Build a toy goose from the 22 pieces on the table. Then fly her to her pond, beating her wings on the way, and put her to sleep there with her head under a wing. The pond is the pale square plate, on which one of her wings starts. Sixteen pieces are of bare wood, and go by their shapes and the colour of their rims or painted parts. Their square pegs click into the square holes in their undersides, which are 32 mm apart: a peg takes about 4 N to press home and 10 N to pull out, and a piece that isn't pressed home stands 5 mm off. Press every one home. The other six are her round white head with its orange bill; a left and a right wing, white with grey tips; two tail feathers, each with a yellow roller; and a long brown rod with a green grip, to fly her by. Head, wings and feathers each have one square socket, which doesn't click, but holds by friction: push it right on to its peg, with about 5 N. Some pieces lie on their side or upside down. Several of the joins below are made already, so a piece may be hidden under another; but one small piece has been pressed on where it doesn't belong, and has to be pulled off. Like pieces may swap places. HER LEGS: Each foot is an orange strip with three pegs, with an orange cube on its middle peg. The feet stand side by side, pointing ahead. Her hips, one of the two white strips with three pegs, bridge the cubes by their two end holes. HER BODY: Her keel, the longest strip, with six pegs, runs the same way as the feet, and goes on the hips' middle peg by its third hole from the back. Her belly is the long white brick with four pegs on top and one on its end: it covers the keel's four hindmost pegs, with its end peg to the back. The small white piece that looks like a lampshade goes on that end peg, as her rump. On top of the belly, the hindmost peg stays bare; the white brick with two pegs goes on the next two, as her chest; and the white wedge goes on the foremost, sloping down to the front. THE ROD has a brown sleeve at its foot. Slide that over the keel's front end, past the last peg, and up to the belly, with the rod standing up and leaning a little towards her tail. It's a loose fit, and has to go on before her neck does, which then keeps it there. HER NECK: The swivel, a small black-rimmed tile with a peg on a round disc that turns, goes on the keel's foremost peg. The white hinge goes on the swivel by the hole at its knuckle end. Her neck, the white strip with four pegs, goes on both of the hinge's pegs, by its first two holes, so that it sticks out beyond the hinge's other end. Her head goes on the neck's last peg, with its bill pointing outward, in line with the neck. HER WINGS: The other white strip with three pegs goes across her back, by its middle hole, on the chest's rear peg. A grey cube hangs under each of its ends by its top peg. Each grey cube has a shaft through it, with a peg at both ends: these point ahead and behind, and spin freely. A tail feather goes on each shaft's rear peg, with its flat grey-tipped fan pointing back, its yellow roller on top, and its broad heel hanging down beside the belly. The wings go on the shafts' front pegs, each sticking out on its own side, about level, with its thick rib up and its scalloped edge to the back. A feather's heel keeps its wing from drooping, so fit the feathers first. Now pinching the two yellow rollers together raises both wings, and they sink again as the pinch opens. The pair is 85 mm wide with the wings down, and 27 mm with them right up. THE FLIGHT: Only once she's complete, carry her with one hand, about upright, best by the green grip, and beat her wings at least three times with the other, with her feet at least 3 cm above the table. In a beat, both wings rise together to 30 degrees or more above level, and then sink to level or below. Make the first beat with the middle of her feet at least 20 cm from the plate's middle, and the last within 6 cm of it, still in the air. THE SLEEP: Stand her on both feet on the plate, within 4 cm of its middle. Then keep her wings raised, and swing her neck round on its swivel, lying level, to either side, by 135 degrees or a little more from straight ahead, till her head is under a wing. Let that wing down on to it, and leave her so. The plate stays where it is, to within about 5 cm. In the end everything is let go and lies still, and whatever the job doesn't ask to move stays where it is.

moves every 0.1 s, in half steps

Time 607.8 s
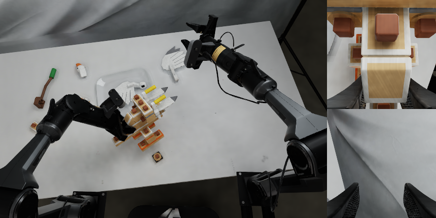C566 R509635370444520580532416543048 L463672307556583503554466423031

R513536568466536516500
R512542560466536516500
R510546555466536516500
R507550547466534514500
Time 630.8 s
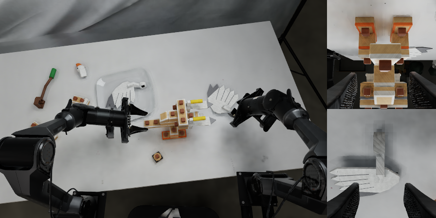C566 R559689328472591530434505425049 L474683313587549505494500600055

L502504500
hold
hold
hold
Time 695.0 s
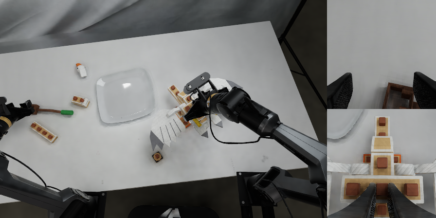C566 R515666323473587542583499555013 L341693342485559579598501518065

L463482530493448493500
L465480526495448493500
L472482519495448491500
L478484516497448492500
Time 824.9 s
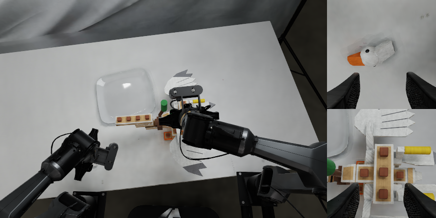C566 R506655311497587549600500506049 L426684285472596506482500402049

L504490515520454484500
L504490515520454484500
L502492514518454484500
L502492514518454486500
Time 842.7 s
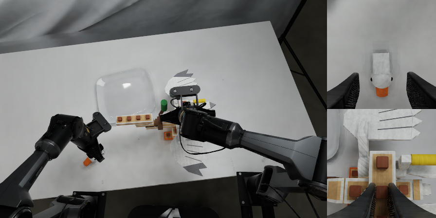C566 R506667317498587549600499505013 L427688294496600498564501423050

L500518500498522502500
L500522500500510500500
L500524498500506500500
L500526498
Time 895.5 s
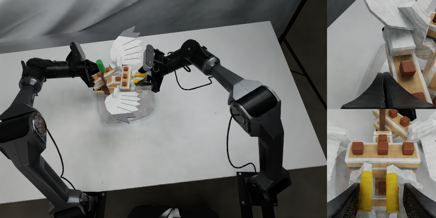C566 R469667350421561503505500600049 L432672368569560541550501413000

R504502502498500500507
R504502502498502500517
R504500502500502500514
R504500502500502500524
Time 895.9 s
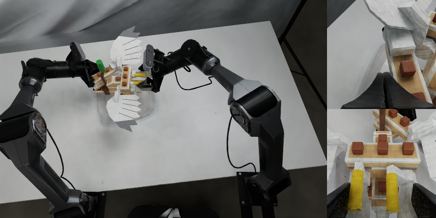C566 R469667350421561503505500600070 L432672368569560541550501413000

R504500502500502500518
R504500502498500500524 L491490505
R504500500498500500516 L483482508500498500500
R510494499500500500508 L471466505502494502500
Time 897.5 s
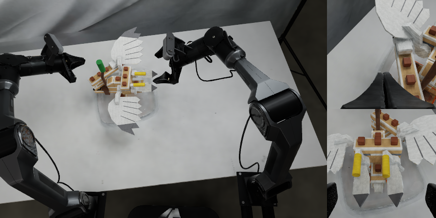C566 R485655351420560506507499600098 L419655364561561551560507420000

R515494492 L494502497
R513496491 L496500500
R507500493
R503502492
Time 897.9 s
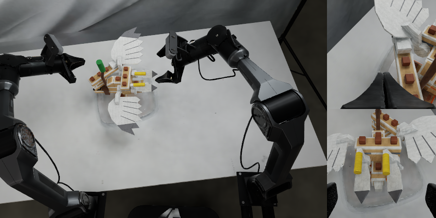C566 R486654351420560506506499600098 L419655364561561551560507420000

R501504492
R501504492
R501504492
R501504494
R500502496
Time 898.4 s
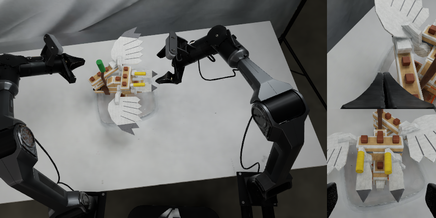C566 R487654350421561504506500600098 L419655364561561551560507420000

hold
hold
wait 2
L500500500500500500540
L500500500500500500540
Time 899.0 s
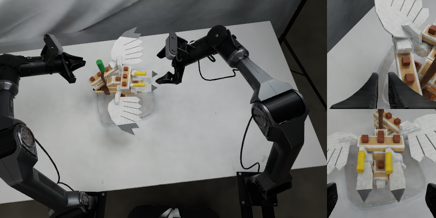C566 R487654350421561504505500600098 L419655364561561551560507420020

L500500500500500500540
L500500500500500500540
L500500500500500500540
L500500500500500500540
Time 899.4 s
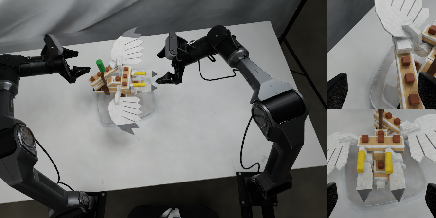C566 R487654350421561504505500600098 L419655364561561551560507420082

L500500500500500500525
L500500500500500500511
hold
hold
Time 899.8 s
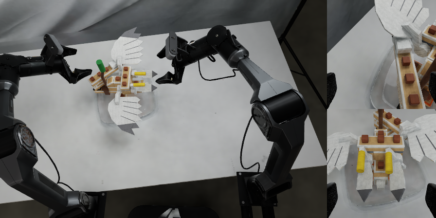C566 R487654350421561504505500600098 L419655364561561551560507420100

hold
hold
hold
hold
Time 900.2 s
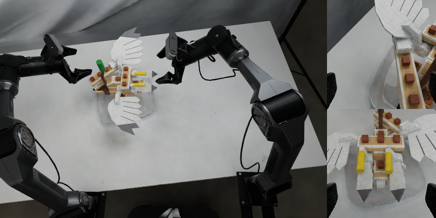C566 R487654350421561504505500600098 L419655364561561551560507420100

hold
hold
hold
hold
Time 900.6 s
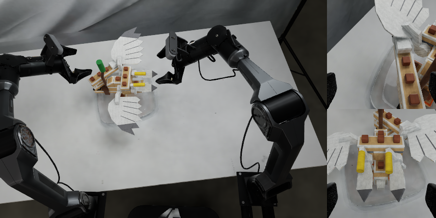C566 R487654350421561504505500600098 L419655364561561551560507420100

hold
hold
hold
hold
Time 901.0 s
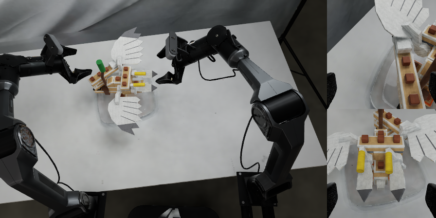C566 R487654350421561504505500600098 L419655364561561551560507420100

done
